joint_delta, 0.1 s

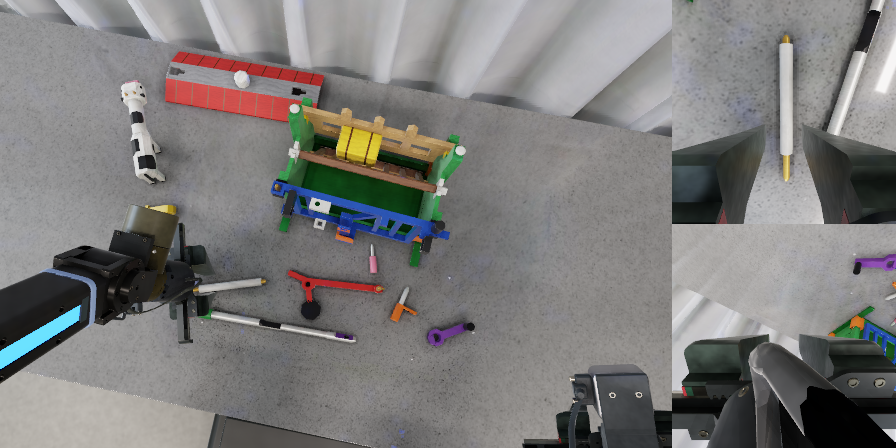R joints -11 60 37 -26 0 -33, 289 -314 256, 64 -12 -76, -24 91 -35, 30. L joints -4 120 55 -18 14 -112, 331 187 48, 8 -26 -96, -96 -29 0, 28. Camera 311 -16 768, 21 3 -98, 18 -98 1

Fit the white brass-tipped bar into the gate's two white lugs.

R500500500500500500501 L501503501495496501499
